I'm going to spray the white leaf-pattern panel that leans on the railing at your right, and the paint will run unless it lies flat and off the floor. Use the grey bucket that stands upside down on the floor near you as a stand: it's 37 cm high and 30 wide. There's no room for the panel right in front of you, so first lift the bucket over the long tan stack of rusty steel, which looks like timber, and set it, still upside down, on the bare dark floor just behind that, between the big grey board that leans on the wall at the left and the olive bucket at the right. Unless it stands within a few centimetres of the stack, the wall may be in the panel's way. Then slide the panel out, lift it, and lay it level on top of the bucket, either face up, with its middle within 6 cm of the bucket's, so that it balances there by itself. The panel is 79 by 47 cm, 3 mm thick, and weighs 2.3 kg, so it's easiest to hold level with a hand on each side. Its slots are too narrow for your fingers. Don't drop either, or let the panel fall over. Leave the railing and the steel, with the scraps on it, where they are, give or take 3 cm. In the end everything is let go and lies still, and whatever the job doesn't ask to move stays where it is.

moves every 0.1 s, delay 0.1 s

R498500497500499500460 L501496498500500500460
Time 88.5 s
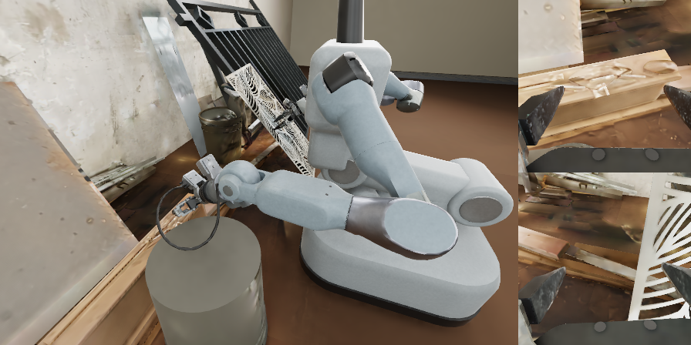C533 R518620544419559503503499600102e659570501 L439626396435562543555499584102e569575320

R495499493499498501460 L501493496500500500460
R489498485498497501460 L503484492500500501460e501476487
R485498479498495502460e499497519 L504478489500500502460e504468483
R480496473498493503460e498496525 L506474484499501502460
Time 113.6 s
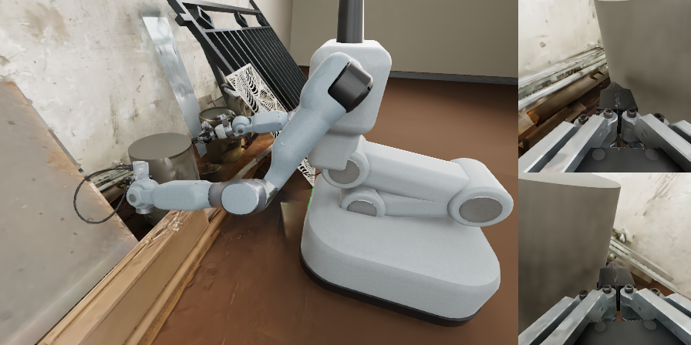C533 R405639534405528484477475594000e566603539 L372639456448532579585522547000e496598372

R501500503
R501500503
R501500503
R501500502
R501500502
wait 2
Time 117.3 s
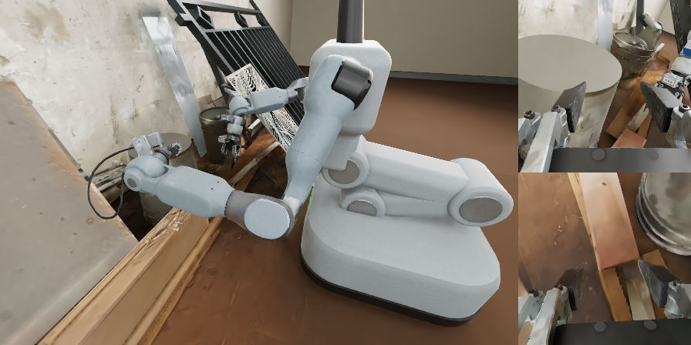C533 R464659504487589456417514554058e560577563 L418600454490521597593468516059e509597350

R523516506510486490500 L525485513505507492500
R524517506510486490500 L527485515505507491500
R523516507510486491500 L528484517506507491500
R524513508509486490500 L529485518506507491500e499496494
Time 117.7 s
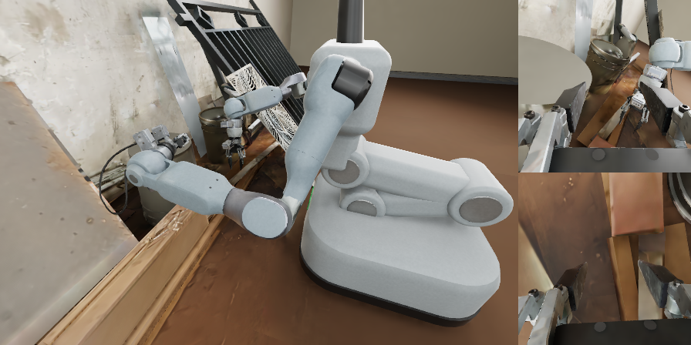C533 R474665508507595469410519540058e550571563 L428593459502514599589456504059e509595349

R524511509509486490500e473481497 L530486518505507491500e499493491
R524502513510488490500e474475500 L530490517503507492500
R527494518511489488500 L530486519505507492500
R525487519511490489500 L526488517505506492500e499497496
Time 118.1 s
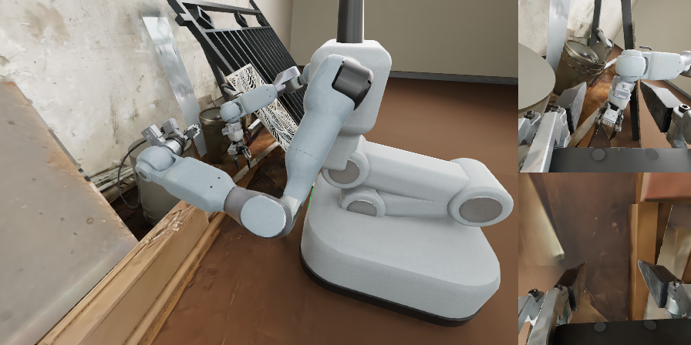C533 R485666515526595485409530528058e542564563 L440587466513505599583444492059e509595347

R524484517510491489500 L523491514504505493500e497492492
R517486511507493492500e482472499 L516496509501503496500
R516486511507493493500e480469498 L513495509502503497500
R521483519510492491500 L512495508502503496500e495492494
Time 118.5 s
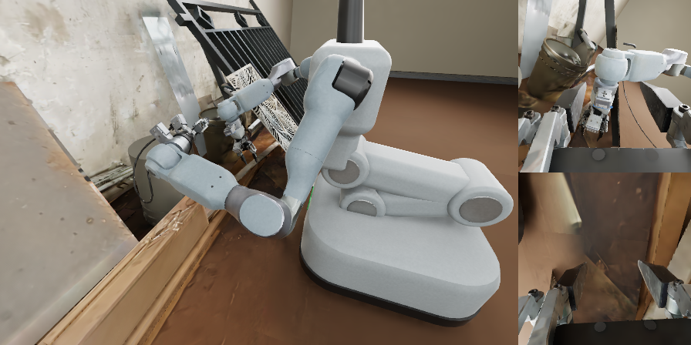C533 R493661520538592498410538524058e536555563 L447583470517500598578439486059e508594346

R518486514507493492500 L510497507502503497500e492487489
R518486514507493491500e477465491 L507500504
R523483518509492489500e472457485 L505499504500501499500
R517485519509492492500 L504498503e494488492
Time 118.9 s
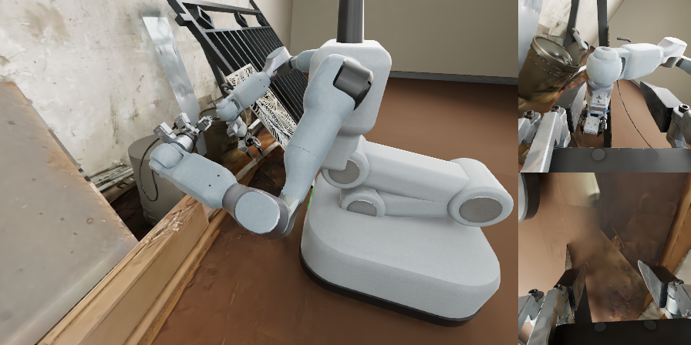C533 R501655527550586511414547520058e528543561 L450582472520496598575436482059e507591344

R518485519509493492500 L502500502e491484489
R523483519509492490500 L501503501
R518484517508493492500 L501501502
R519484519509493492500e481473479 Le492487493
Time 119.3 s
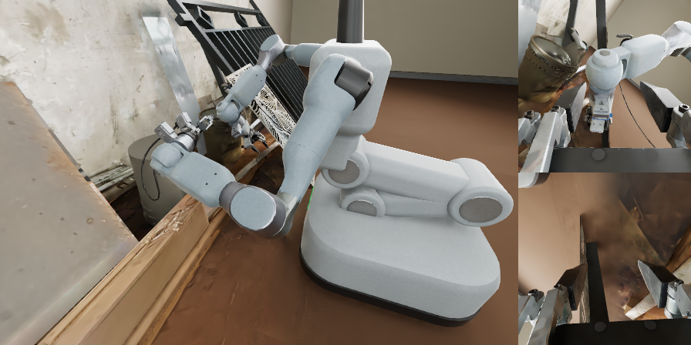C533 R510648535558576527419555519058e519530554 L451582472521496598574436482059e505586341

R523483521509492490500e479473474 Le491484491
R517486518507494492500 L501503500
R514489521507495494500
R515489523507495494500e490485485
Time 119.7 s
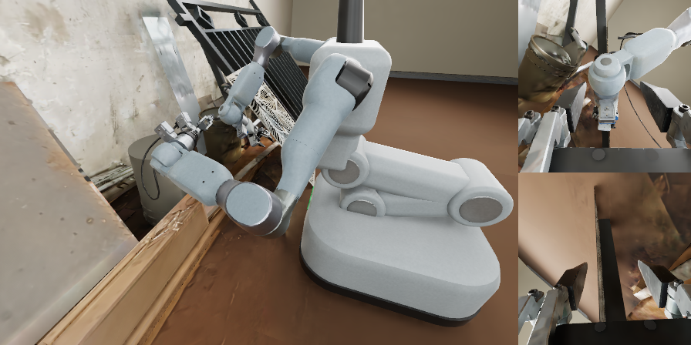C533 R517643542564566539424562519058e514522547 L451582473521496598575436482059e503583339

R511493515504496496500e489485483 Le491483492
R506495517503497498500 Le490481491
R506497519503497498500
R506498518503498499500
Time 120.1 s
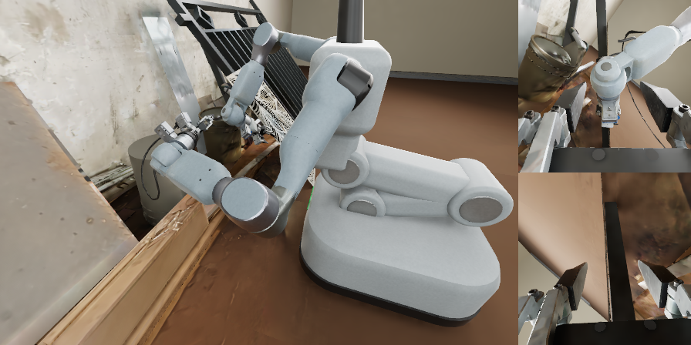C533 R520641548564562544425564518058e512518543 L451582473521496598575436482059e501580337

R504498510e492489486
R503498509501499499500e490487481 Le493487495
R502497512502497499500 Le492486494
R503498512
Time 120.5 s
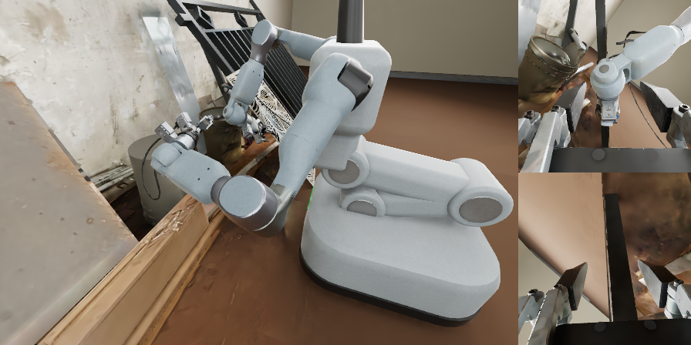C533 R521641553564561547425564518058e510515540 L451582473521496598575436482059e500578336

R503498508e493493487
R502499508502499499500e491492484
R501497508503498499500
R501499506 Le494489497
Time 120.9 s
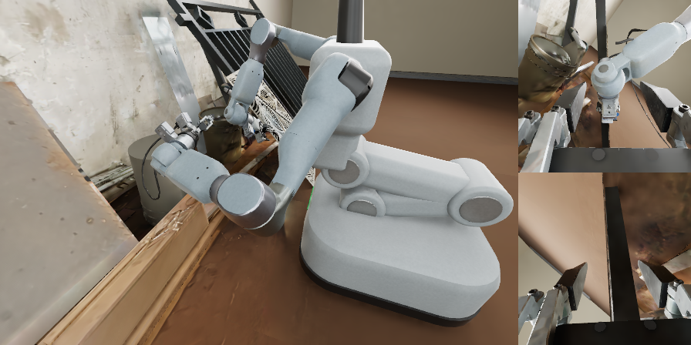C533 R522641556564560548426564518058e508513537 L451582473521496598575436482059e500577336

R502499506 Le494489497
R502499506e495495490
R501499504e495495489
R500497503
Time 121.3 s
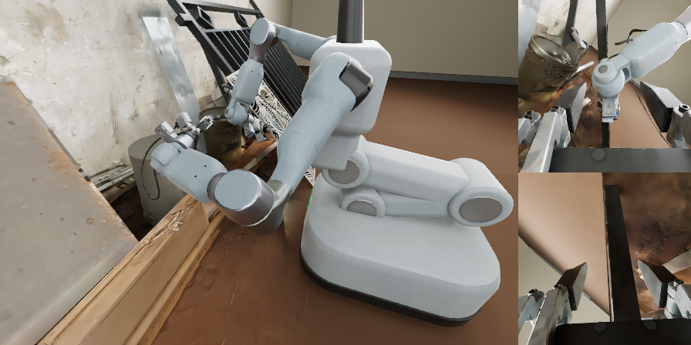C533 R523641557564560548426564518058e508513536 L451582473521496598575436482059e499575335

R500498502
hold
hold
hold
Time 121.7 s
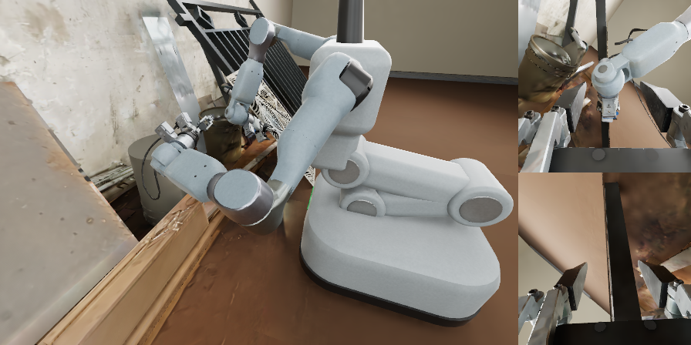C533 R523640558564560549426564518058e507512535 L451582473521496598575436482059e498574335

hold
hold
hold
R503501498500499500460
R506502497500499499460
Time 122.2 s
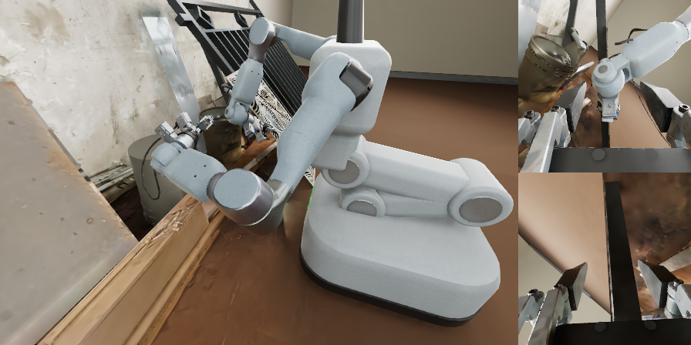C533 R523640558564560549426564518053e507512535 L451582473521496598575436482059e498574335

R505501498500499499460
R502501500500500500470
R501500500500500500482
hold
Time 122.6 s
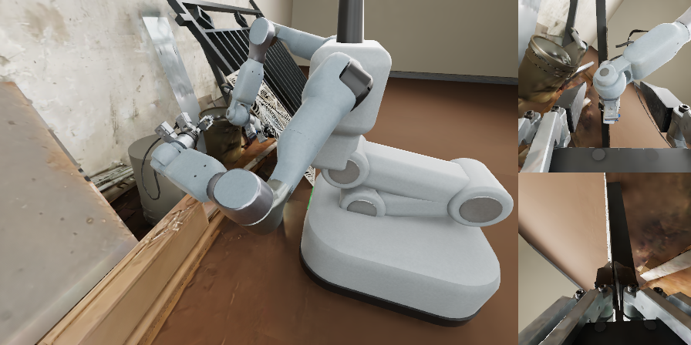C533 R524641557564559549426565518003e507512534 L451582473521496598575436482059e498574335

R500500499
R499499497
R499499492e496498491
R498498488e494498489
R496499485
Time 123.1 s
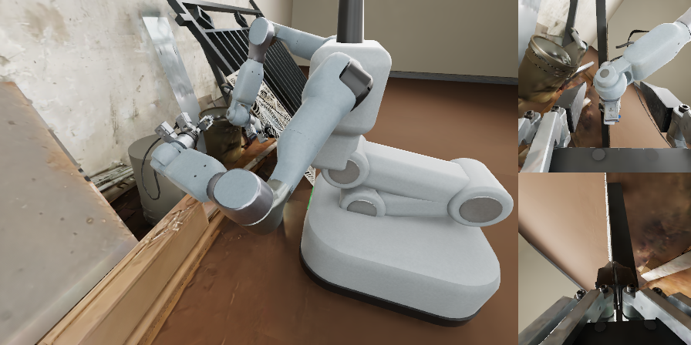C533 R525641556564559550426565518003e506512533 L451582473521496598575436482059e498574335

R495499486
R496499488
R496500490
R496500490
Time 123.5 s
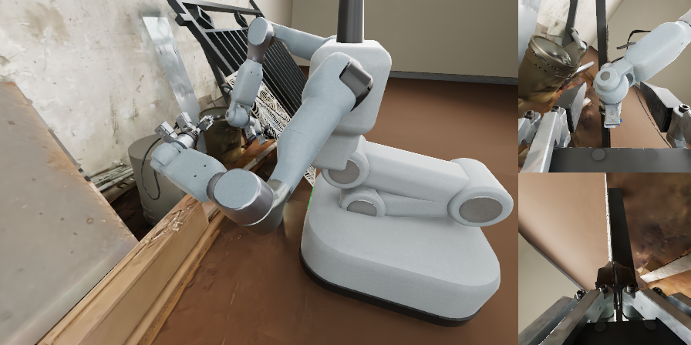C533 R524641552564559550426565518003e505512530 L451582473521496598575436482059e498574335

R496501490
R496501489
R496501492
R496501491
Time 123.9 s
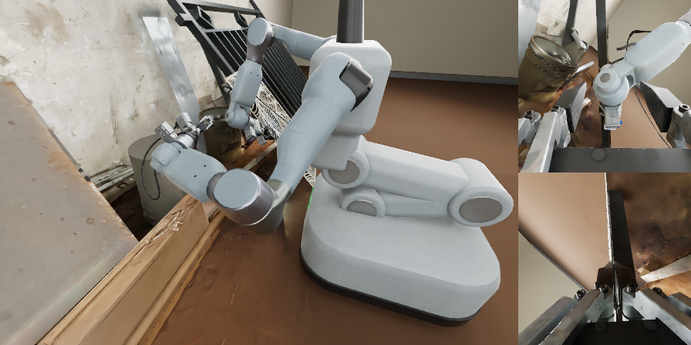C533 R524641550564558550426565518003e504512529 L451582473521496598575436482059e498574335

R496501491
R496502491
R497501494
R497501495
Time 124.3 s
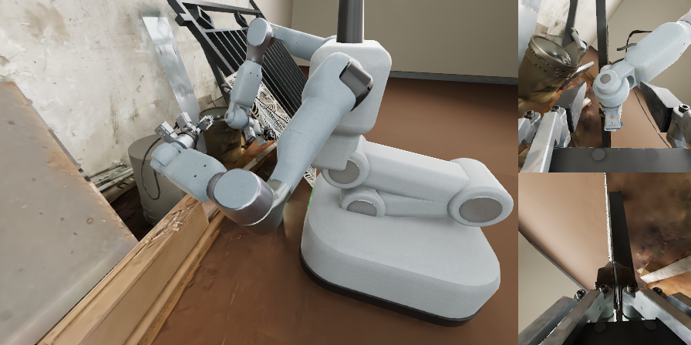C533 R524641549564558550426565518003e504512529 L451582473521496598575436482059e498574335

R497501495
R497501495
R497501495
R497501495
R497501495
R497501495
R497501495
R497501495
R497501495
R497501495
R497501495499500500540
R497501495499500500540
R498501498500500501540
R500500500500500500530
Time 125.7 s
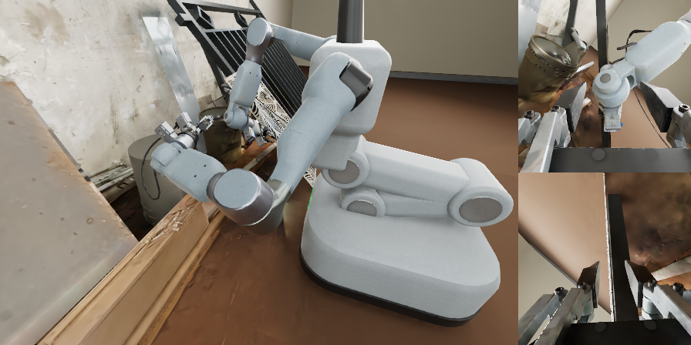C533 R522641547563559550426565517036e504512528 L451582473521496598575436482059e498574335

R501500500500500500518
R501500500500500500508
hold
hold
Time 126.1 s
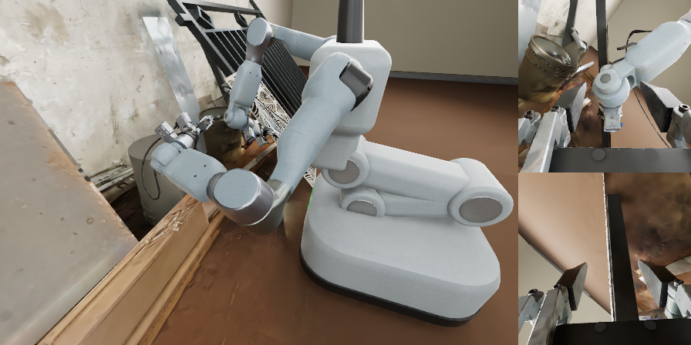C533 R523641547563559550426565517059e504512528 L451582473521496598575436482059e498574335

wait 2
R499500496
R497500493
R496498485
R496497479
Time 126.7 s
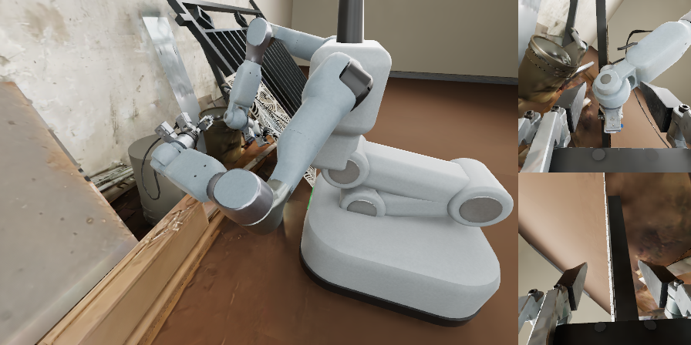C533 R522641544564559549426565518059e504512528 L451582473521496598575436482059e498574335

R503493477498502501500 L501500503
R512488477496503501500 L501500507e495497502
R521483483495504501500 L506499519e492501508
R527481487495504501500 L509500528
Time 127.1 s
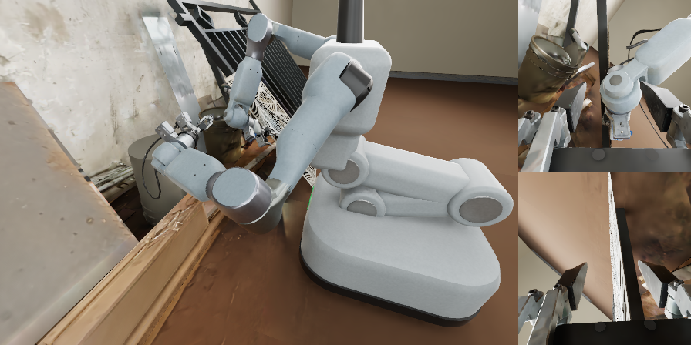C533 R525637536564562545426565518059e504509527 L451582475520497598575436483059e497574336

R522484492497503501500e511477506 L510498524
R516490495496503500500e508482502 L509499523
R514493500496503500500 L508500527
R516494501496504501500 L511499531
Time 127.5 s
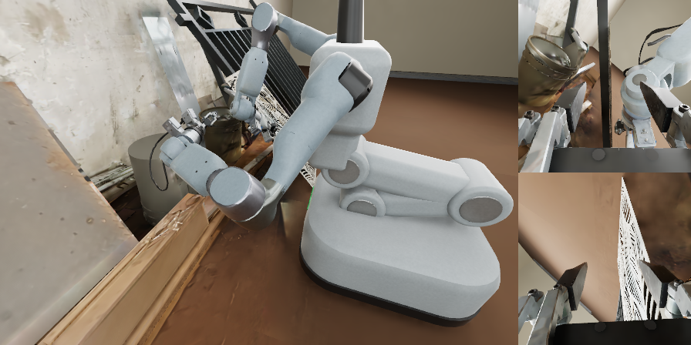C533 R534632533566565537426565517059e510500532 L454582487520496598575436482059e495578342

R517494499496504501500 L510499530
R516497502495505501500e512488510 L510499530
R514501504494505501500e512490510 L511500531
R513502508495505502500 L511500531
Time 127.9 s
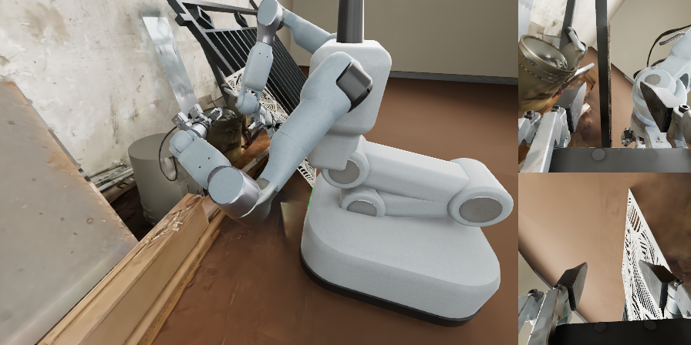C533 R540631533567569527426565517059e516497539 L458582499520496598575436482059e492582350

R513503506495506502500 L510500531
R513504507494506501500 L509500531
R512505508494506501500e512496512 L508500530
R512506509494506501500e512496510 L508500530e492504521
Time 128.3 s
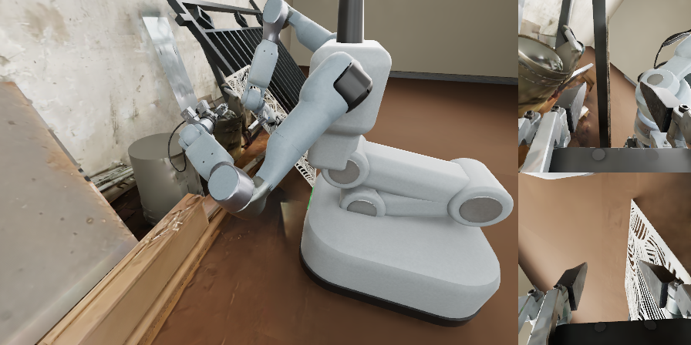C533 R545633535567572516426565517059e522495546 L461582510521496598575436482059e490586357

R512506510494506501500 L508501531
R512506510494506502500 L509501531500500499500
R510506510495506502500 L509501531
R511506509494506502500 L508501530
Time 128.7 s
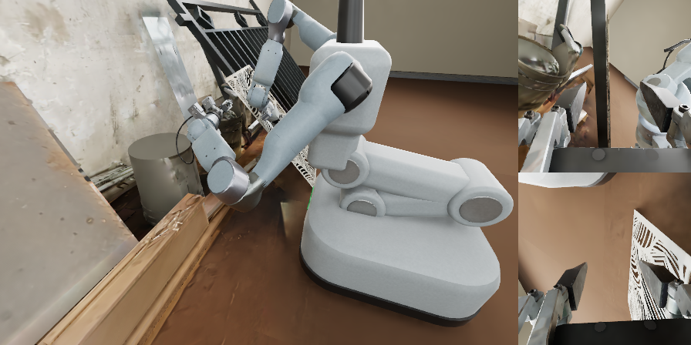C533 R550636538566575502426565517059e529495553 L465582524520496598574435482059e487589368

R510507510494506502500 L507501530
R509506510495506501500 L507501531
R508506509496505501500 L508502531
R508505508496504502500 L508502531
